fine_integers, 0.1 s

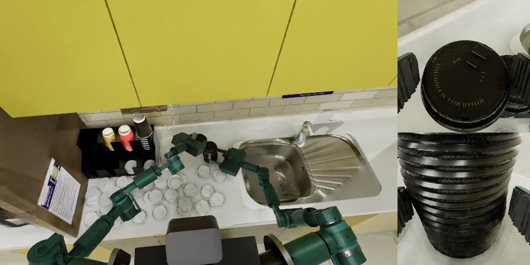R 586 -144 51, 55 79 -26, 82 -57 0, 77. L 627 -56 185, 62 -48 -61, -62 -78 -2, 73. Camera -96 -13 1300, 57 -3 -82, -9 -100 -2
58602,-14433,5113,-18886,-9807,-14433,7714,62705,-5607,18538,24478,-8672,12069,7278

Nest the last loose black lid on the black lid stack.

58606,-14453,5115,-18886,-9828,-14434,7428,60602,-10380,20200,24079,-9366,11500,6977
